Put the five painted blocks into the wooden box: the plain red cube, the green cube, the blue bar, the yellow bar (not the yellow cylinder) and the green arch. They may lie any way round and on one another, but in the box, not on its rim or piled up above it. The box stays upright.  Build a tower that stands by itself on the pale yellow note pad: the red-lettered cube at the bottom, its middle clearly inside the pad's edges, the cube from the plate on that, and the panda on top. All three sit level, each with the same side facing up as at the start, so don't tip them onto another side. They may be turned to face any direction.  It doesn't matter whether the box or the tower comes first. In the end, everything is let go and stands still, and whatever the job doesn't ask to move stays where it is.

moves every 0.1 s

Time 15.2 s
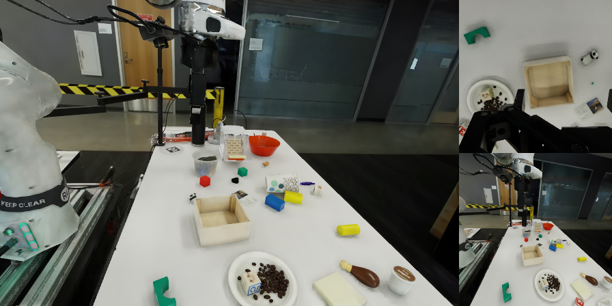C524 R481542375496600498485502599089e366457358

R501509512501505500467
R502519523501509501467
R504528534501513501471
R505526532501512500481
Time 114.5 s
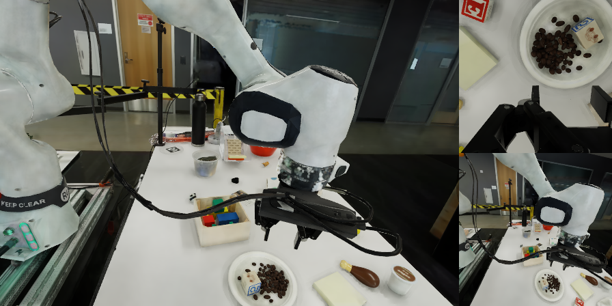C524 R534595341500599512403497525060e436466354

R528499461495513504500
R532499456495515504500
R526499463495512504500
R527502461495513504500
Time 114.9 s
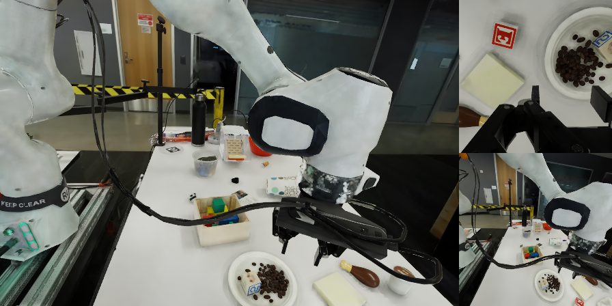C524 R542595332501600509407498536060e441470352

R528505459495514504500
R529506457495515504500
R525505462495512504500
R520511468495511504500
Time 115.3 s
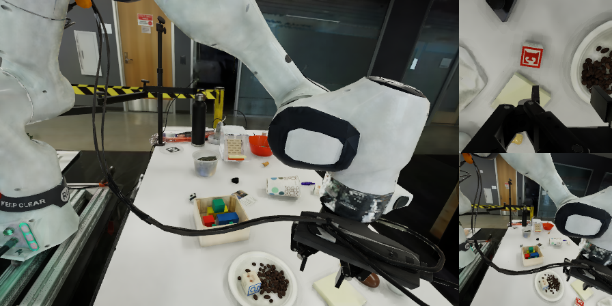C524 R549596324502600506411499546060e447475350

R515514475495510504500
R511516479496510503500
R509515481496509503500
R509512481496508502500
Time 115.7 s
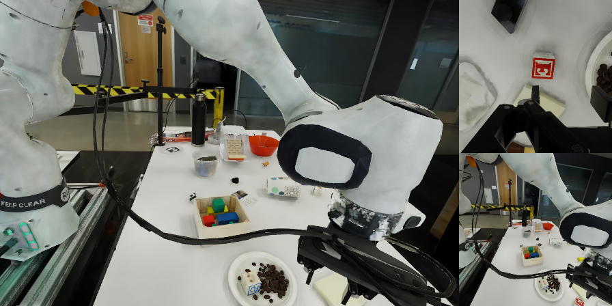C524 R551601321501600505415498552060e450479349

R509508482495507502500
R509507483495506501500
R509506483495506501500
R509506484495505501500
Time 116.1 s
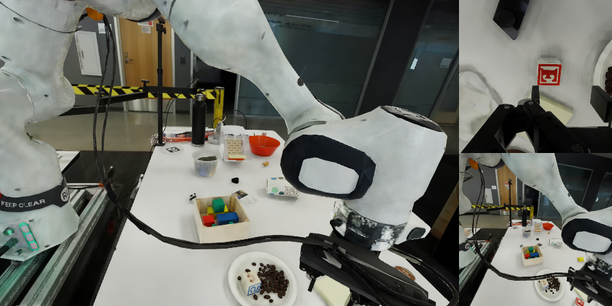C524 R553604319500600505417497556060e453482348

R509506484495505501500
R508504485495504501500
R507502486495504501500
R506500487496503501500
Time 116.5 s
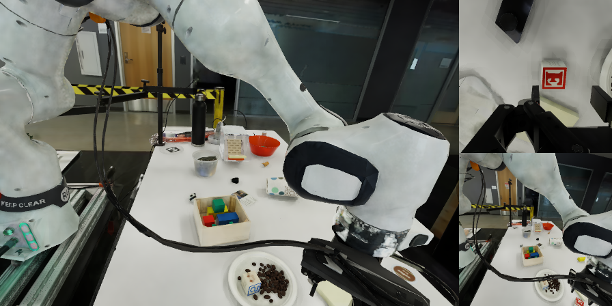C524 R554606318500600504418497558060e454483348

R505499488496503501500
R504498488496502501500
R504498489496502501500
R503499491496502501500
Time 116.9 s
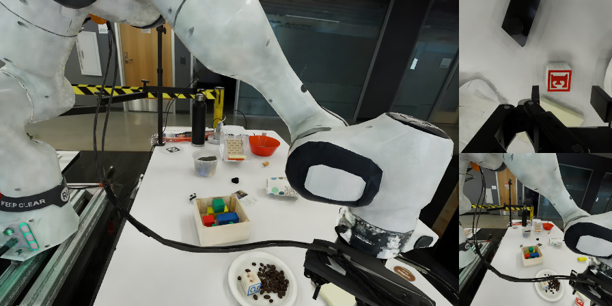C524 R554606316500600502419499559060e454484348

R502500495498502501500
hold
hold
R498499500
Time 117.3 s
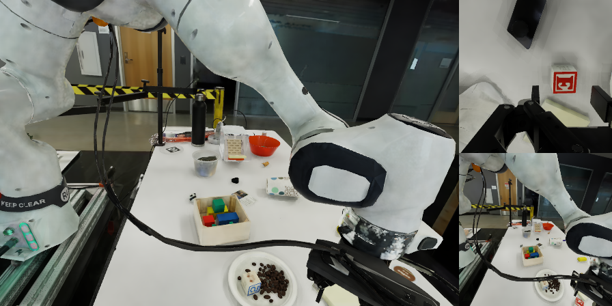C524 R555606315500600500420500560060e455485348

R497499500
R497498501
R498498501
R498498501
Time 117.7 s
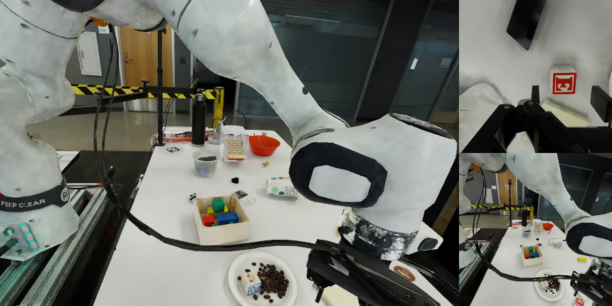C524 R555606315499600500420499560060e455485348

R499499501
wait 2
R500509501
R501518501
R501524501500499500500
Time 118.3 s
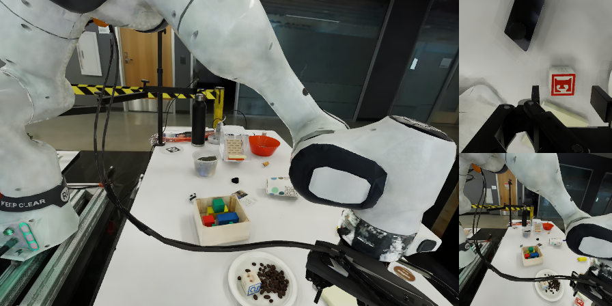C524 R554607315498600501420498560060e456485348

R503526500
R506524500
R509520499499499497500
R510517499499499496500
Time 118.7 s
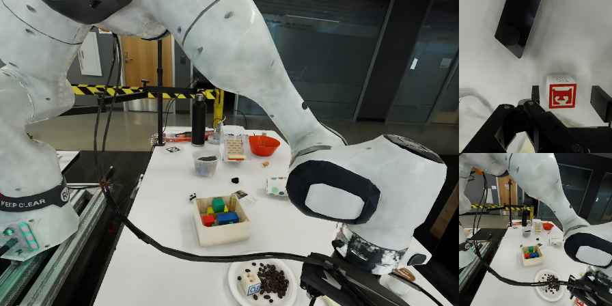C524 R553613315496600501420497560060e457488348

R510515500499499496500
R507510501500499497500
R504506502500499497500
R503502502500499497500
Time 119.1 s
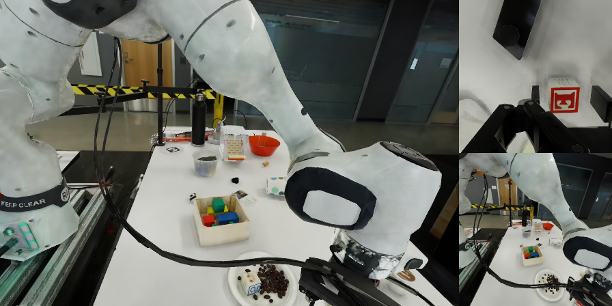C524 R553616315497600501420497560060e458489348

R503502502500499497500
R503502502500499497500
R503502502500499497500
R503502502500499497500
R502502502500499497500
R500502501
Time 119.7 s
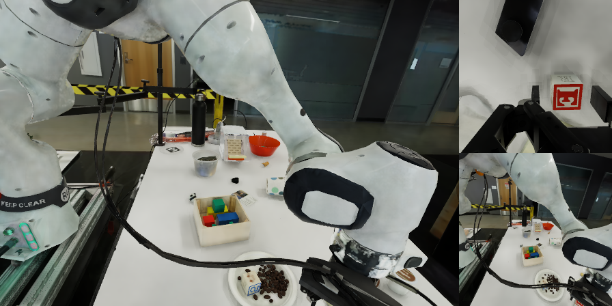C524 R554616316499600500420499560060e458489348

hold
R498499500
R498498499
R499497499
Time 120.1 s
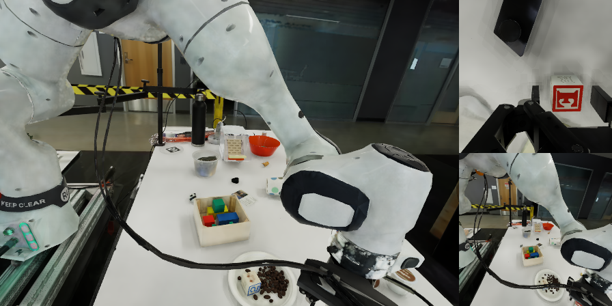C524 R554617316499600500420500560060e458489348

R499497500
R499497500
R499498501
hold
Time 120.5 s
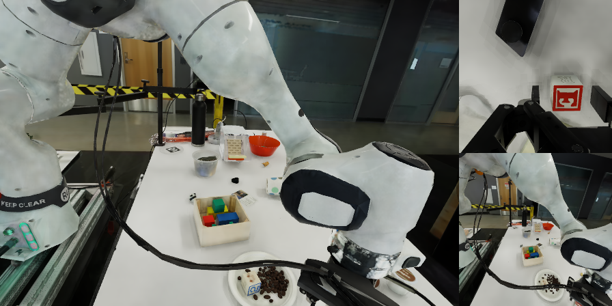C524 R554616316500600500419500559060e458489347

hold
hold
hold
hold
R500501500500500500460
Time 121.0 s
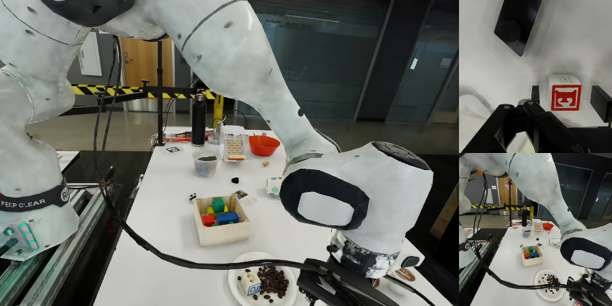C524 R554616316500600500419499559058e458488347

R500501500500500500460
R500501500500500500460
R500500500500500500460
R500500500500500500464
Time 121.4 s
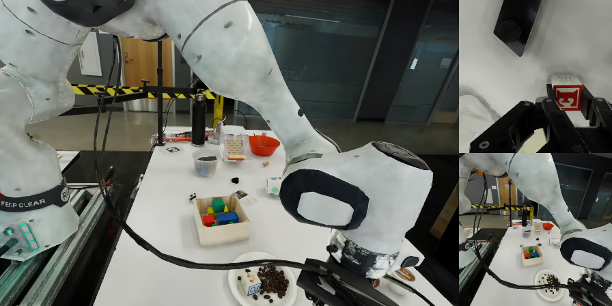C524 R554616316500600500419499559030e458488347

R500500500500500500471
R497478501500500500471
R493455502500500500471
R503454513500506500490
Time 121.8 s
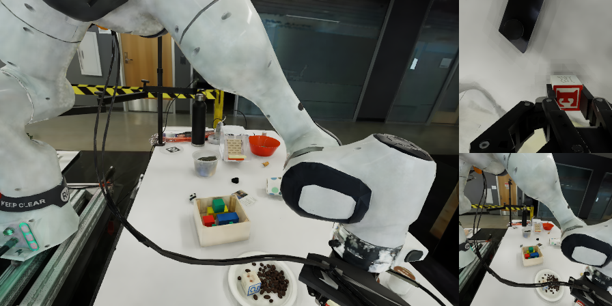C524 R555611316501600500419501559029e456486348

R511461523500511502490
R513477526500513502490
R520493530500515503490
R524502528500515503490
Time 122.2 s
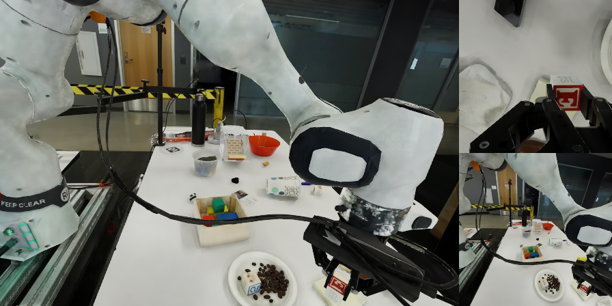C524 R558602324502600501426500567029e454483351

R526505524499515503490
R523507516499512502490
R520512511499512502490
R517515507499511502490
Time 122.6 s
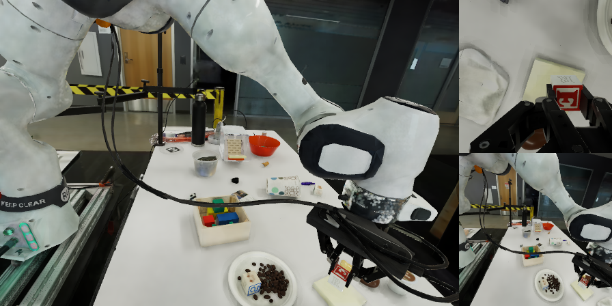C524 R563603330502600501432500574029e457486353

R515515506499511503490
R514514506499509503490
R513513506499508502490
R513511505499508502490
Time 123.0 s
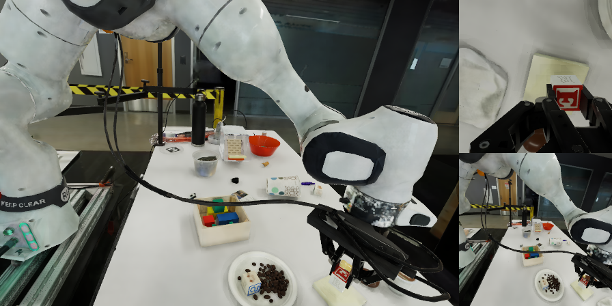C524 R565606332501600501437500578029e459489354

R512511505499508502490
R512510504499508502490
R511510504499507502490
R509508503499505502490
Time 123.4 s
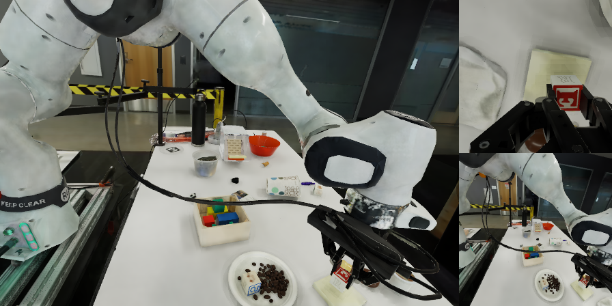C524 R567608333501600501440500580029e460491354

R507506502499504502490
R506504501499504502490
R506503500499504502490
R506503500499504502490
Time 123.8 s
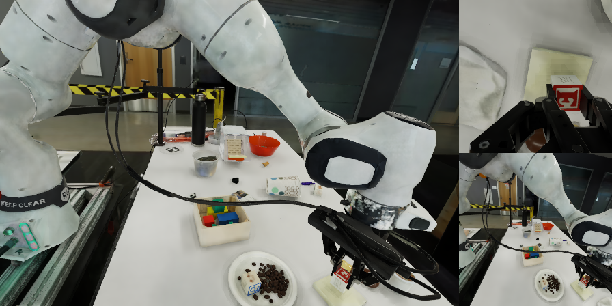C524 R567608333501600501441500581029e461492355

R505504501499504502490
R505504501499503502490
R504503501
R503502500
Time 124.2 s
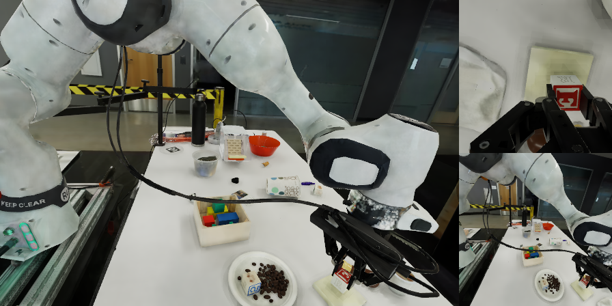C524 R568610333499600500443499582029e462494356

R502500499
hold
R499498499
R498499500
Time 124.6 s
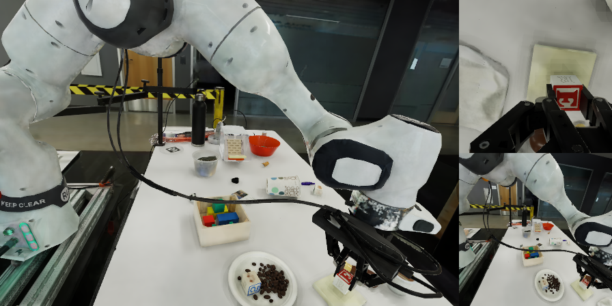C524 R569610333499600500444500583029e463494356

R498499500
R498499500
R498499501
R498499501
R498499500
R498499501
R498503498
R497506495
R497507494
R498510495
R500511498
R502512500
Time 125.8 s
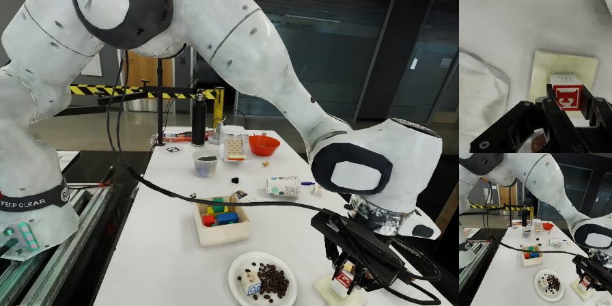C524 R568611332498600500444499583029e463495355

R501510501
R501506501
R502504501
R502503501
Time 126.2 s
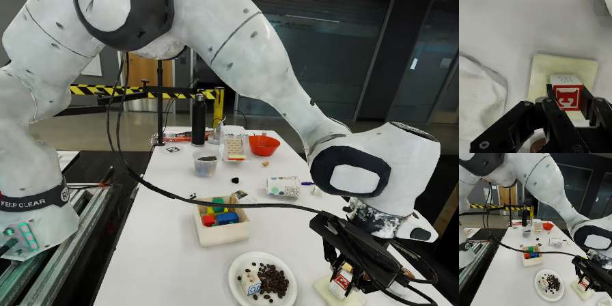C524 R567612332498600500444498583029e463495355

R502503501
R502503501
R502503501
R502503501
R503502501
R502502501
R502501501
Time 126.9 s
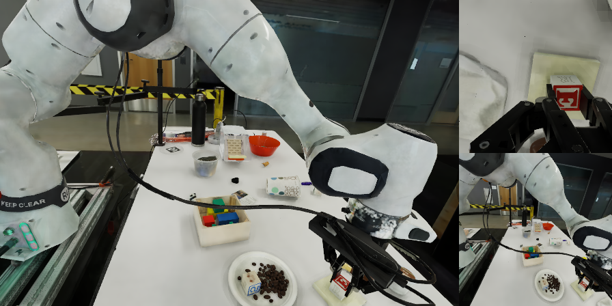C524 R568613332499600500444499583029e463495355

hold
hold
hold
hold
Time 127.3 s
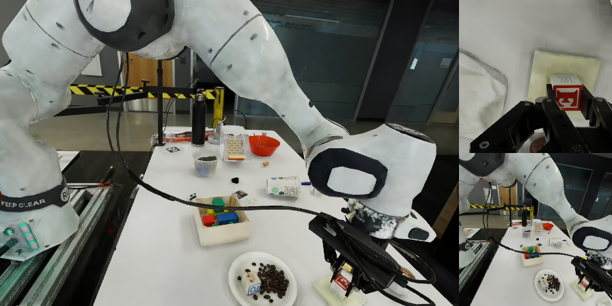C524 R568613332499600500444500583029e463495355

hold
R499499499500500500532
R499499499500500500532
R499499499500500500532
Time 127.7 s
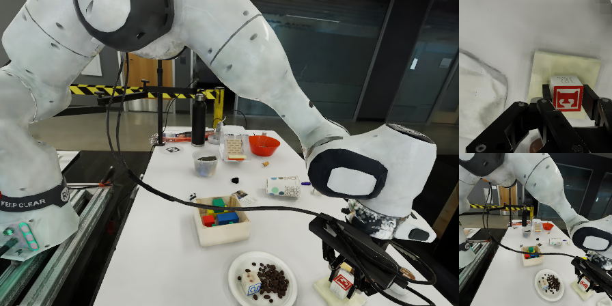C524 R568613332499600500443499582043e463495355

R500499500500500500522
R496477501500500500513
R492454502
R476443502500502500500
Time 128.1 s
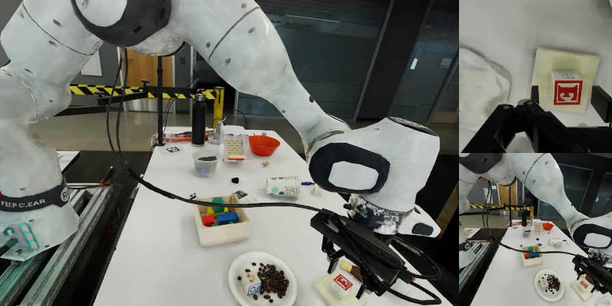C524 R569608332501600500444501583061e461492355

R458441503500504501500
R442457503500506503500
R434473502500507504500
R434487501499508503500
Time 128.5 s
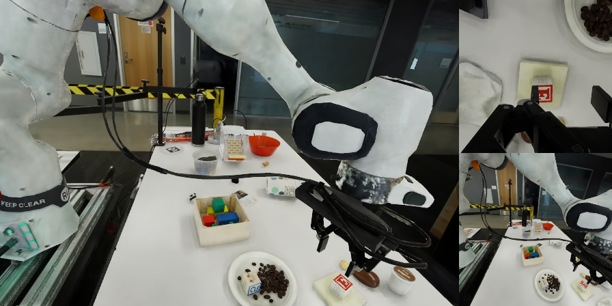C524 R557596333501600502446499584061e451479356

R437494500498508502500
R439497500498508501500
R442496500498508501500
R443498500497508500500
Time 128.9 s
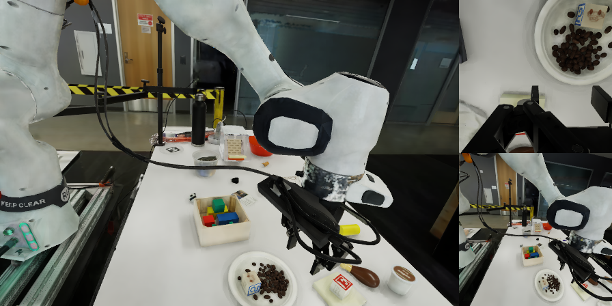C524 R541596333500600503451497587061e442470356

R445499500497508500500
R449500500497507500500
R461499500497506500500
R471503499497506500500
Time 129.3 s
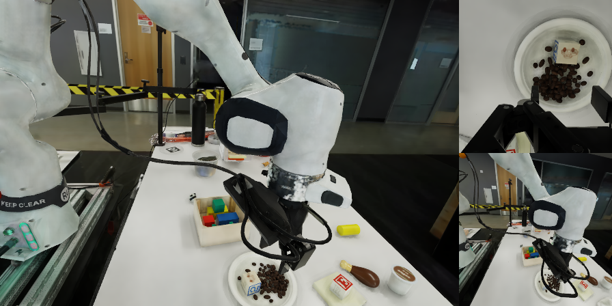C524 R527598334500600503455497589061e434465357

R480507498497505500500
R486510497497505500500
R490511497497505500500
R493509497497504500500
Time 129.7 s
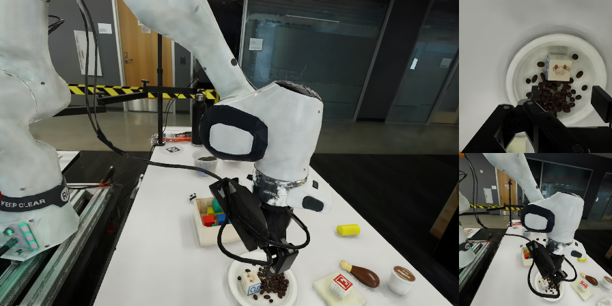C524 R522601334500600503457497590061e432464357

R495507497497504500500
R497506497497504500500
R497506497498504500500
R498506496498504500500
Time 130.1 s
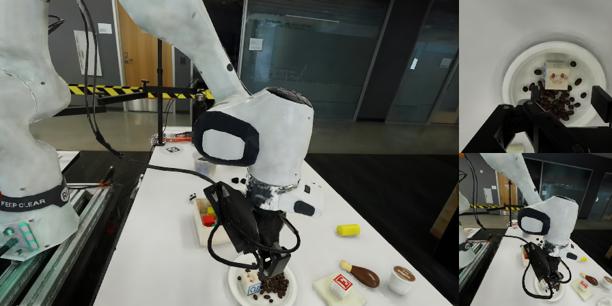C524 R520603334500600502458498591061e432464357

R499505496498504500500
R501503496498504500500
R503502496498503500500
R504501497498503500500
